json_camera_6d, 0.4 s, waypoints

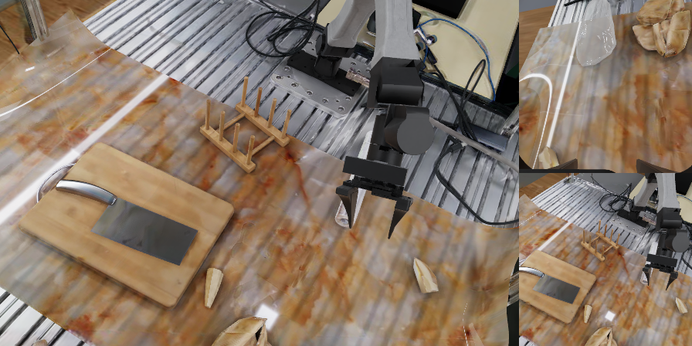R 198 96 811, -19 97 12, -91 -23 35, 66. Camera 800, 13 -59 -80
{"arm": {"position": [0.198, 0.096, 0.811], "rotation": [-0.368, 0.046, -0.929, -0.909, -0.227, 0.349], "gripper": 0.066}}

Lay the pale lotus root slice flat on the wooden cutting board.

{"arm": {"position": [0.324, 0.141, 0.853], "rotation": [0.141, 0.311, -0.940, -0.988, -0.014, -0.152], "gripper": 0.066}}
